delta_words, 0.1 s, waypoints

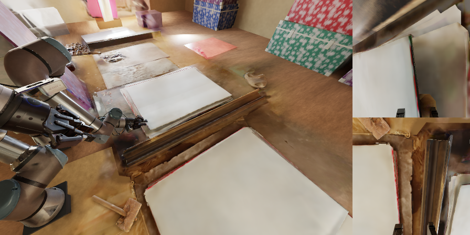R -260 322 211, 40 88 25, -51 -1 86, 30. L -249 816 641, 74 53 42, -45 85 -27, 30. Camera 845, 1 76 65, 100 -1 0

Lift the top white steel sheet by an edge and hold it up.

R close 1 L right 0 tipaway 0
